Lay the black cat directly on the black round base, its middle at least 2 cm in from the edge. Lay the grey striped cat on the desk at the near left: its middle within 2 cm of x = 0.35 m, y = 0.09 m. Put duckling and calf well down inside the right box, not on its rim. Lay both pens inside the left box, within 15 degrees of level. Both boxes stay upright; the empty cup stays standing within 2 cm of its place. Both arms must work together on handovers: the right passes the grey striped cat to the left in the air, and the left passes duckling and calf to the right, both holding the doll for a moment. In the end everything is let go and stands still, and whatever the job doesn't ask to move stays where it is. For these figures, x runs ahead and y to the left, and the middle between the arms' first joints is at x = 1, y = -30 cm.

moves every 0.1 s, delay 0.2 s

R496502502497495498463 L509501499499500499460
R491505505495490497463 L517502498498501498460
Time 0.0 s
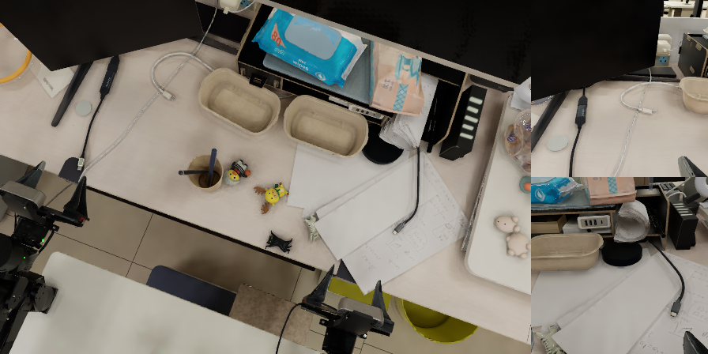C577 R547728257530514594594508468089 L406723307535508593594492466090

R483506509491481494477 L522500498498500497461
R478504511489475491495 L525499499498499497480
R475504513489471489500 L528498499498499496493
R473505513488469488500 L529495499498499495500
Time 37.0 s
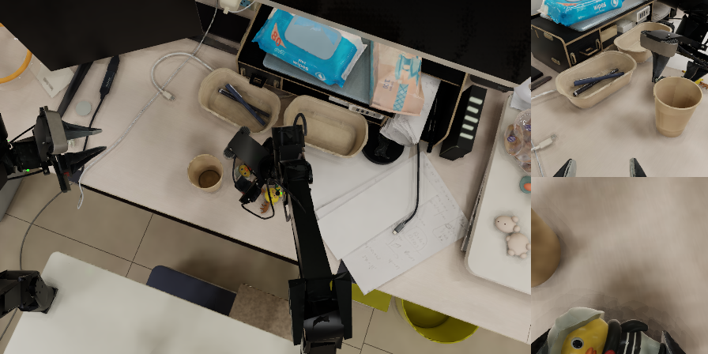C577 R493757316450582528559509581063 L427715319590531532533500406034

R514495509501518501490
R512498508502516501490
R511502508502514501490
R507505505501508500490
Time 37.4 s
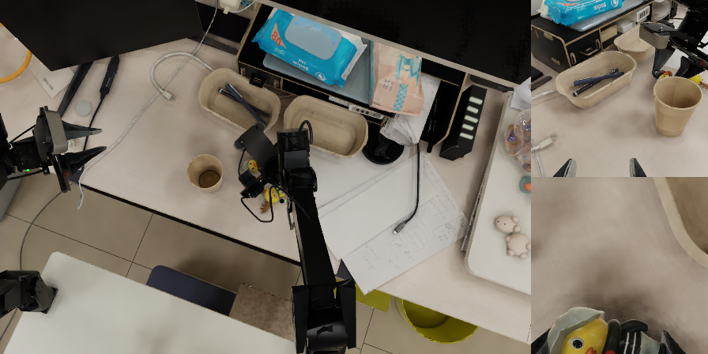C577 R498757319457582538575509566063 L427715319590531532533500406034

R503506504501504500490
R500504502
R500504500
hold
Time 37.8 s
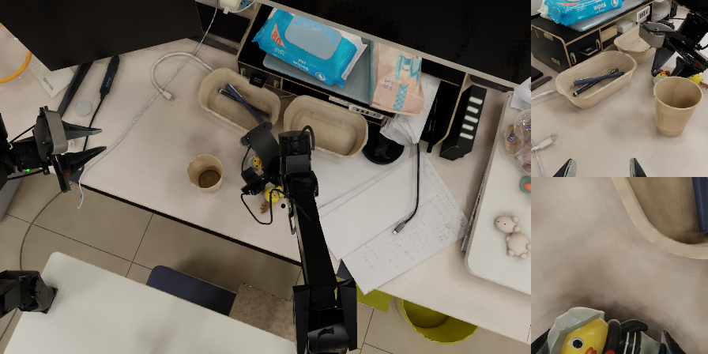C577 R500759320461582542581508559063 L427715319590531532533500406034

hold
hold
hold
hold
hold
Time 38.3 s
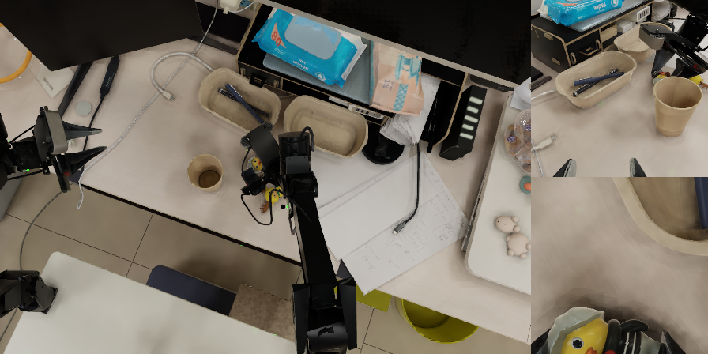C577 R500760320461581543581508558063 L427715319590531532533500406034

hold
R500500500500500500519 L511500500496500504524
R500500500500500500519 L523500500493500507524
R500500500500500500516 L538503501488498512513
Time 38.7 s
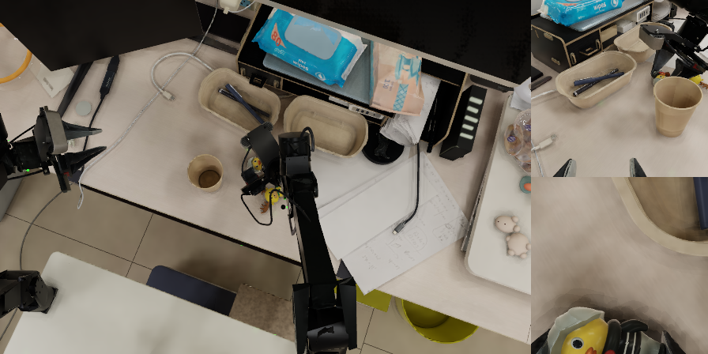C577 R500760320461581543581508558064 L427714319590532531533499406040

L548507501483496516500
R502488497 L556510501482496520500
R505476495 L557514501481495522500
R513461490502501500500 L556524500484494524500
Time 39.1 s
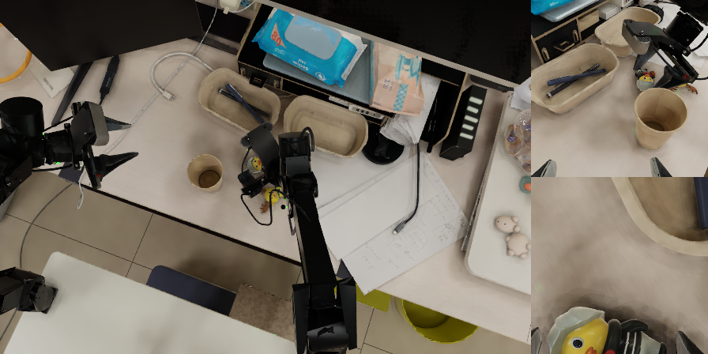C577 R500760320461581543581508558081 L445713318584548523531492405058

R520453487504503500500 L554530500488494524500
R538459481508509502500 L550537500492495524500
R552469477512514503500 L547540501495496523500
R561474478515518503500 L544543502498497522500
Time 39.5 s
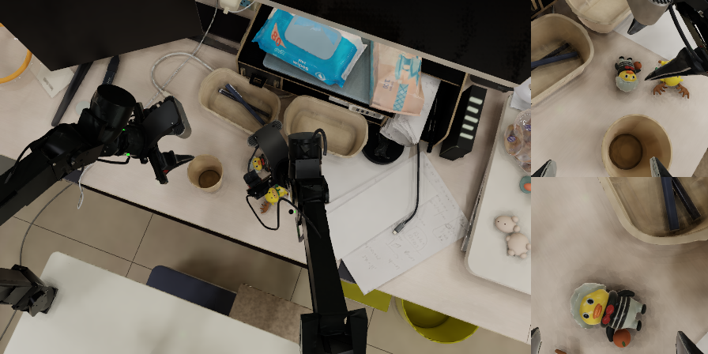C577 R506745316462579548583506555081 L469721317567573514536485408058

R561471482518519504500 L541544502500497522500
R560470482519519504500 L534538502501497519500
R560470481519519504500 L527532501501498517500
R553473484517517503500 L518523502501498513500
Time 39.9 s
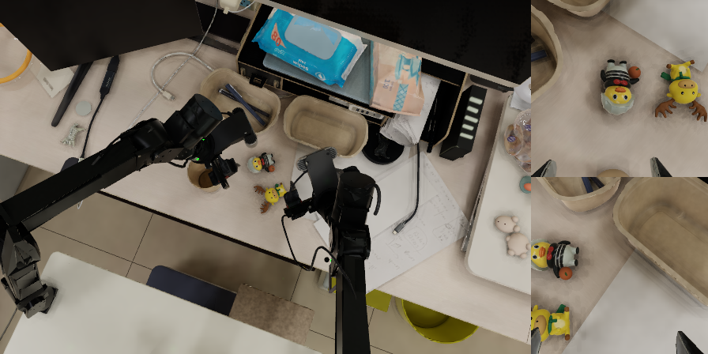C577 R529736306475568569594501534081 L489736317546588512539492408058

R546476486515514503500 L511518502501498511500
R534481489512510503500 L502510501501498507500
R525485492510507502500 L496505501501499505500
R512490497506503501500 L495502502501499503500
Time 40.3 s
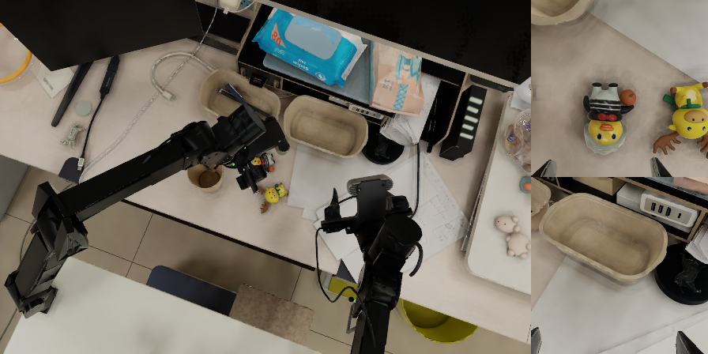C577 R549728299490552585599499512081 L498744316534593512541497409058

R504494500 L495502503502499503500
R500497501 L495502503502499503500
R500497501 L496502502501499503500
R500497501 L497502501
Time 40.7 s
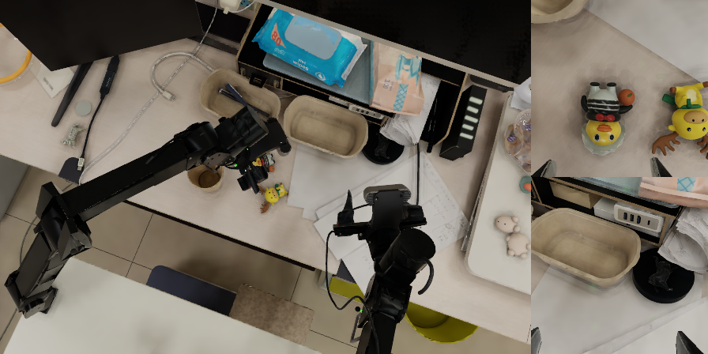C577 R554725297494547588600500507081 L498745316533594513541498409058

R500498501 L498501501
hold
hold
hold
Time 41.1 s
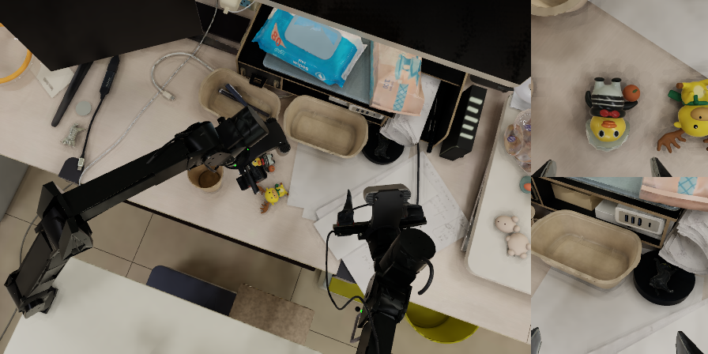C577 R554725297494547588600500507081 L497745317531594513541499409058

hold
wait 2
L502510500500501500500
L503518500500502499500
L505525501501503499500
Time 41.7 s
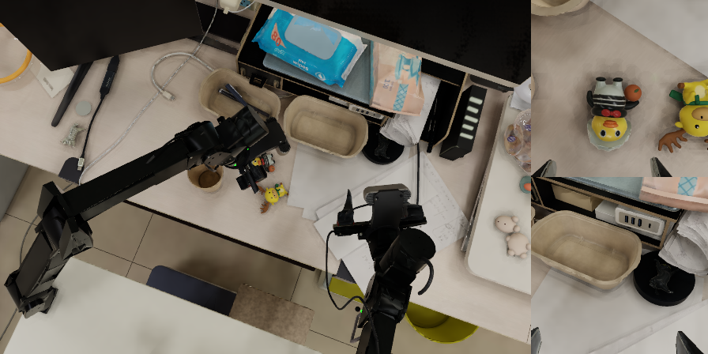C577 R554725297494546588600500507081 L497745317531594514542500409058

L506526502501503499500
L507523502
L506520501
L506515501
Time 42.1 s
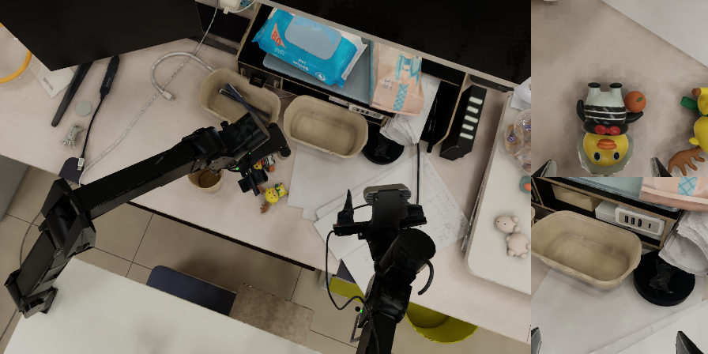C577 R554725297494546588600500507081 L498755317530594513540500408058

L505512501
L503507500
L502503499
L502500499
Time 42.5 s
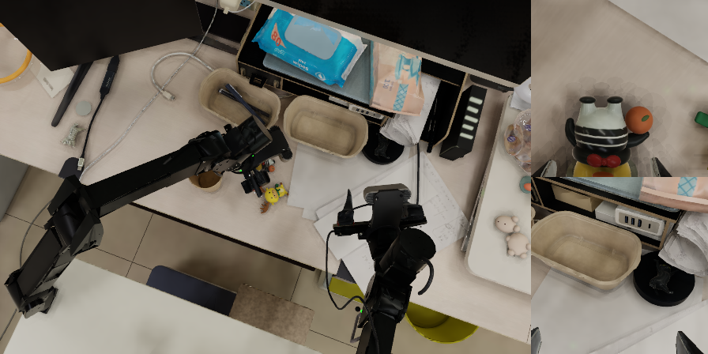C577 R554724297494546588600500507081 L499760318531594514540500408058

L502500499
L502500499
L502500499
hold
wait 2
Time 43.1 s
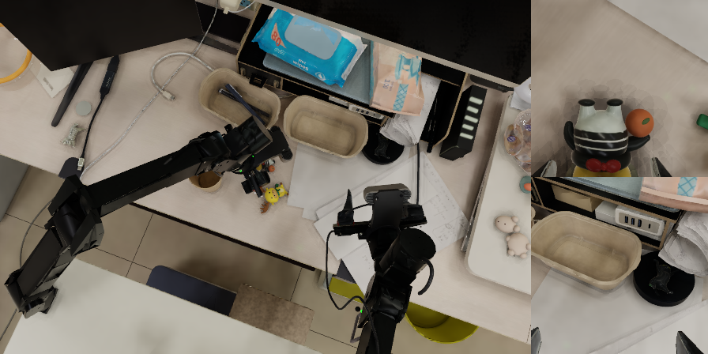C577 R554724297494546588600500507081 L499761318531594514540500408058

hold
hold
R500500500500500500508 L500501499499500500460
R500500500500500500508 L500500500500500500460
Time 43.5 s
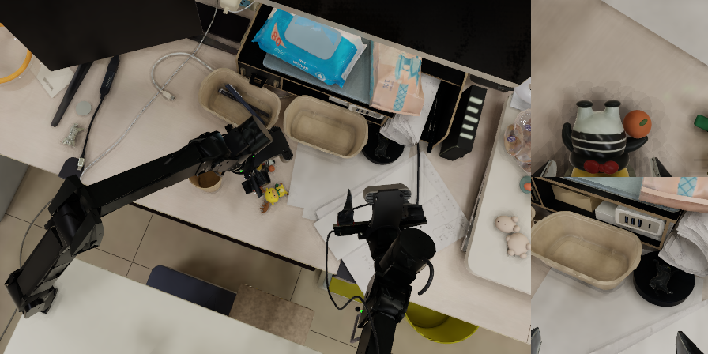C577 R554724297494546588600500507081 L499761318532594513539500408058

R500500500500500500505 L500500500500500500460
L500500500500500500464
L500499500500500500464
L499500500500500500464
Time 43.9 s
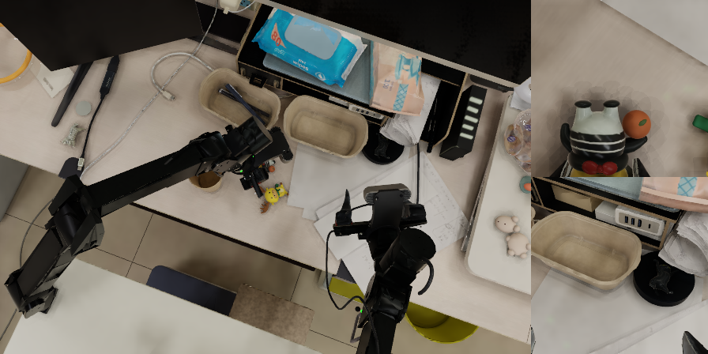C577 R554724297494546588600500507088 L499761318532594513539500408037

L499500500
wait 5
L499488500
L498477499
L497462500496497495490
L496452501492493490490
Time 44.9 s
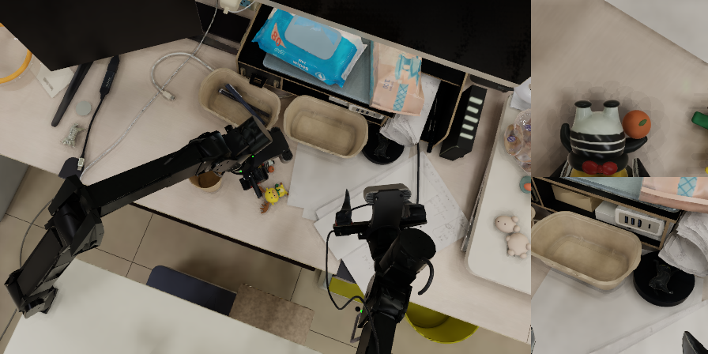C577 R554724297494546588600500507088 L499760317531594512539499408037

L497456501485488483490
L495466504481484480490
L496473503478482478490
L498473503478482476490
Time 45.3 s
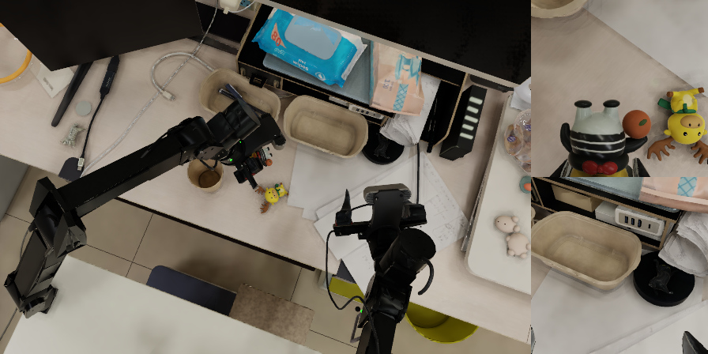C577 R554724297494546588600500507088 L497745317542591504546482413037

L500470504478482475490
L502468503479483475490
R489497503500497503500 L501467504477484476490
R477495507501493505500 L499466504476485476490
